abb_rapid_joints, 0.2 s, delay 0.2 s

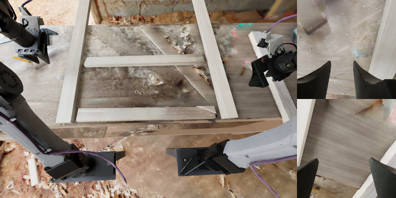R joints -41 107 84 -57 -17 -66, 295 -464 97, 32 10 -94, 43 -90 5, 86. L joints 24 129 114 -62 0 24, 416 430 82, 20 9 -97, 0 -100 -9, 38. Camera 59 5 566, 33 -3 -94, -4 -100 2
T_ROB_R: MoveAbsJ [-41.1,106.9,83.9,-56.6,-16.8,-65.9], vmax, fine, tool0;
T_ROB_R: g_MoveTo 85.8;
T_ROB_L: MoveAbsJ [23.7,128.9,114.1,-62.1,0.1,24.5], vmax, fine, tool0;
T_ROB_L: g_MoveTo 38.0;

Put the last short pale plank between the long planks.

T_ROB_R: MoveAbsJ [-46.2,117.9,99.6,-61.2,-16.5,-60.8], vmax, fine, tool0;
T_ROB_R: g_MoveTo 86.8;
T_ROB_L: g_MoveTo 38.5;
